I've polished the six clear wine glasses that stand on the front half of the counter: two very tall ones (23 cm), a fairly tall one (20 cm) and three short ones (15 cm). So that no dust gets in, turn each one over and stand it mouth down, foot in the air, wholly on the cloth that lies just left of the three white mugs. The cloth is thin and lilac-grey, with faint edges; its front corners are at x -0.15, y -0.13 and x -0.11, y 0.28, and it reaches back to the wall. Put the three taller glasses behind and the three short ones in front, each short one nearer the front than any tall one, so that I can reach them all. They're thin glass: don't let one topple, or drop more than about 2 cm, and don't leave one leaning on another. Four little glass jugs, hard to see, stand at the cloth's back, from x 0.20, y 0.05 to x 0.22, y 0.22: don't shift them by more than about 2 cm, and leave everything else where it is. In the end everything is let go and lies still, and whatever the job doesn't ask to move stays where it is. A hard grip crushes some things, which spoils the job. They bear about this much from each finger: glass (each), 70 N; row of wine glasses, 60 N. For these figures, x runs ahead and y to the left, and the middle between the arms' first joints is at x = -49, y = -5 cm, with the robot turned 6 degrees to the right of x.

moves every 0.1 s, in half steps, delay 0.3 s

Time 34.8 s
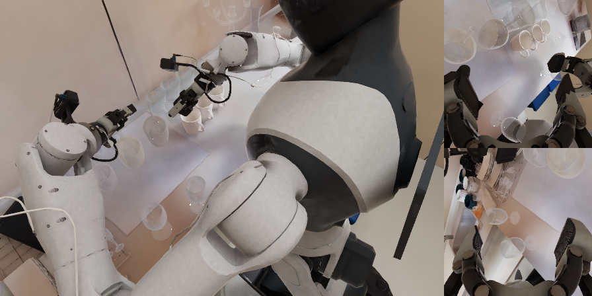C552 R464635383428555458503563578098e574625448 L433627372513553584570435531098e460620254

R474540360543470507500e378470418 L460514400526470461500e590566477
R476540362539472509500 L459510406530470464500
R474540368540474511500 L457510408530470466500
R479538386533478510500 L462508420532472468500
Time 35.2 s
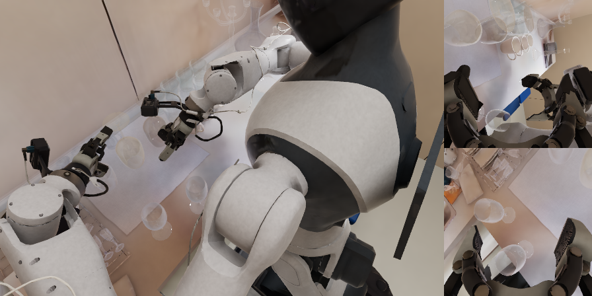C552 R457646353434567465483531593098e546618437 L425628350507534594538412529098e477624239

R480534402525482509500 L466508432531472472500
R486526435515490506500e468504435 L479506454526478479500
R493518457508494503500e485512457 L487502471520482484500e541534519
R497512478 L494500487513490490500
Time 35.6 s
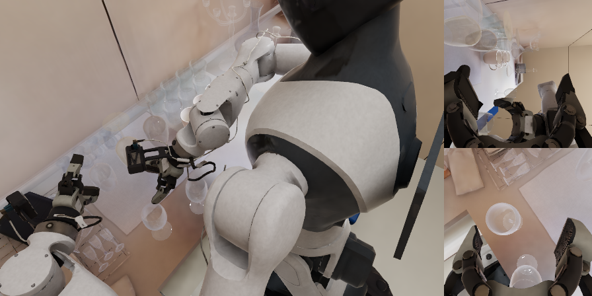C552 R452654329435570472466506594098e528612420 L418630333493512599511401513098e493634238

R501506490 L497496494508496497500
L498496498
L498496498
L498496498
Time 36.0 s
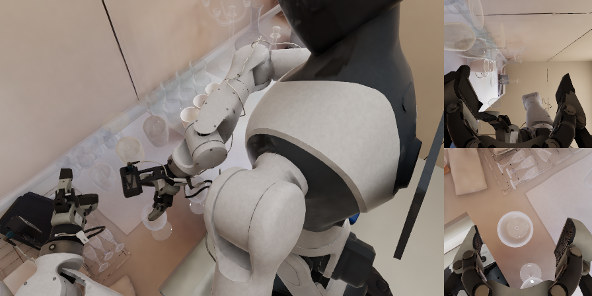C552 R451657322434570473463500593098e524613411 L415631328483501599500400501098e500640241

L498496498
hold
hold
hold
hold
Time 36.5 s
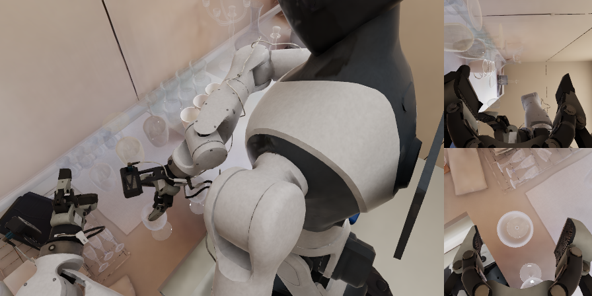C552 R451658322434571474463500593098e524613411 L415631328483500599500400500098e500640241

R500502496
R501504492
R503516490
R501526492
R502548496
R500564498e517552490
R502570500e521558489
R506568501
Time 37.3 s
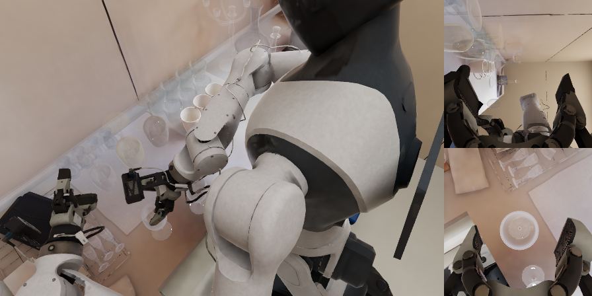C552 R451662320434570473462500593098e525616410 L415631328483500599500400500098e500640241

R502546504
R500530504
R498512502
R500506502
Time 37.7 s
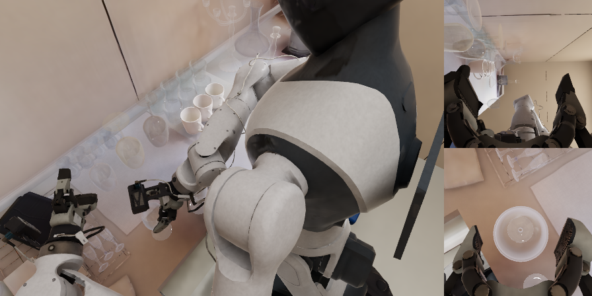C552 R451674320434570473462500593098e527624408 L415631328483500599500400500098e500640241

Re504510500
hold
hold
hold
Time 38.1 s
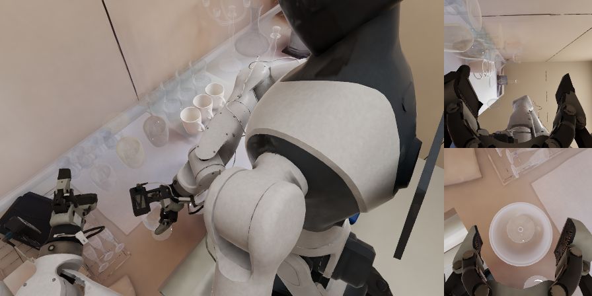C552 R451676320434570473462500593098e528626407 L415631328483500599500400500098e500640241

hold
hold
hold
hold
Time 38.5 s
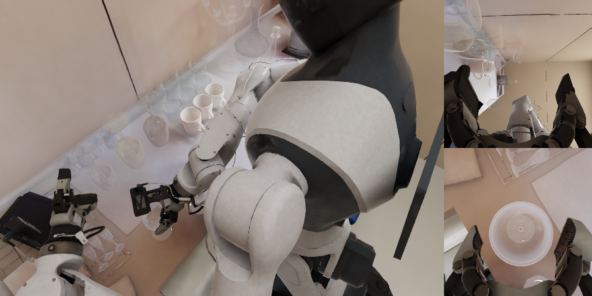C552 R451677320434571473462500593098e529627407 L415631328483500599500400500098e500640241

hold
R500498500500500500460
R500498500500500500460
R500498500500500500462
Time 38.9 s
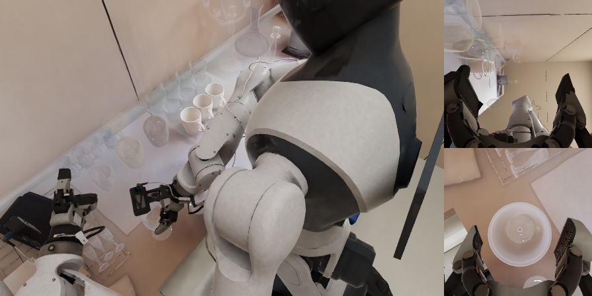C552 R451676320434570473463500593098e529627407 L415631328483500599500400500098e500640241

R500498500500500500478
R500496500500500500478
R500492500500500500478e506512497
R498466502496500498490e507508505
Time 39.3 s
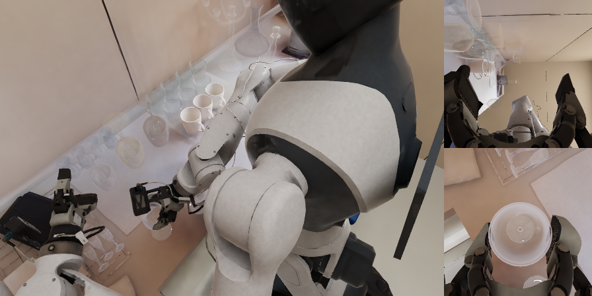C552 R451676320434571473463500593069e529627407 L415631328483500599500400500098e500640241

R500444500490500497490
R493412509477500493490
R488394518466500488490
R476384533456506487490
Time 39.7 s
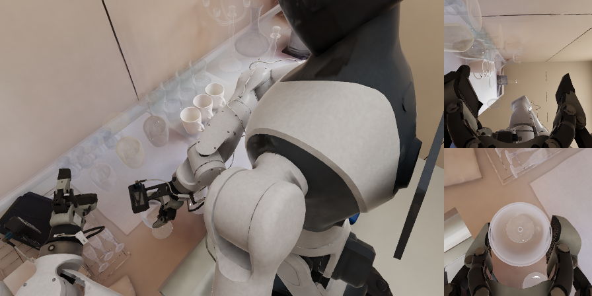C552 R451673321435571473463502593069e530628408 L415631328483500599500400500098e500640241

R476388537450510484490e524526519
R475392545446526484490e529540505
R475396547444536484490
R474406553443540491490
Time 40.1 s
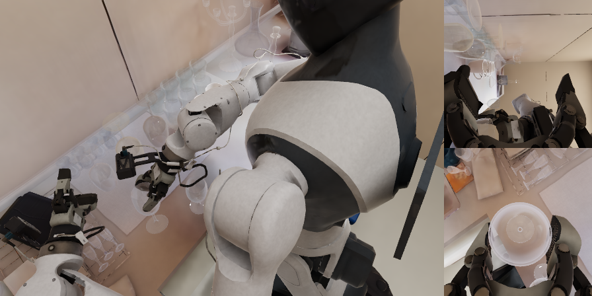C552 R450655323441569458464525590069e531627413 L415631328483500599500400500098e500640241

R471414562443544495490
R474442571443544497490
R475462577442542501490
R481502579442542505490e583596416
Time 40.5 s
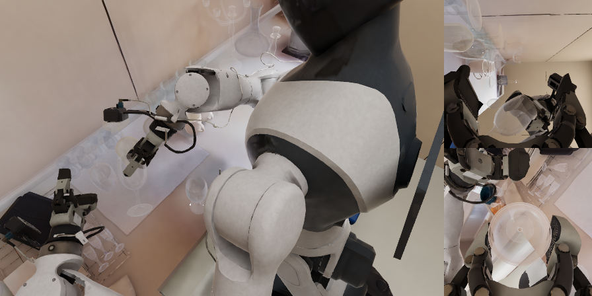C552 R443631335434553447491565576069e538637412 L415631328483500599500400500098e500640241

R485530576443544509490e596594392
R494538551441544511490
R498534534443542515490
R503522510452538518490
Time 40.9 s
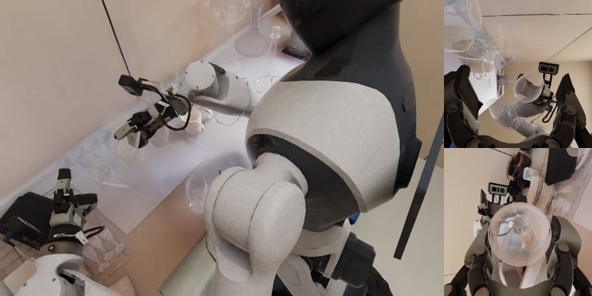C552 R437625352416530454507589544069e551652400 L415631328483500599500400500098e500640241

R504512502461536515490
R503504494479518507490e528504461 Le500500500
R501502492490506503490e508502501
R500498500496506504490
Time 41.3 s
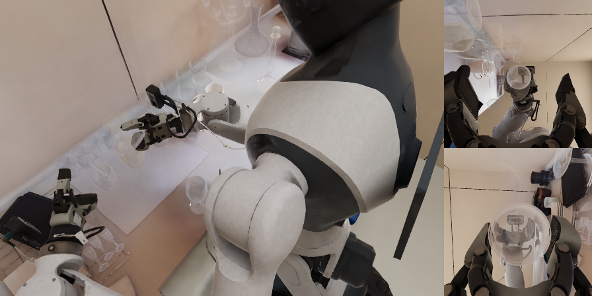C552 R436630360403505476503600509069e568662378 L415631328483500599500400500098e500640241

R502498496
R501498494
R500496498
R500496498
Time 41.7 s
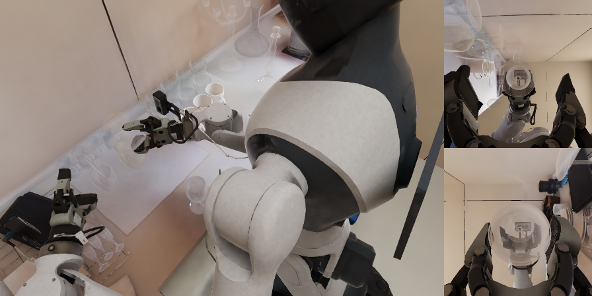C552 R436631359402501483500600501069e571662374 L415631328483500599500400500098e500640241

R500496498
hold
hold
hold
hold
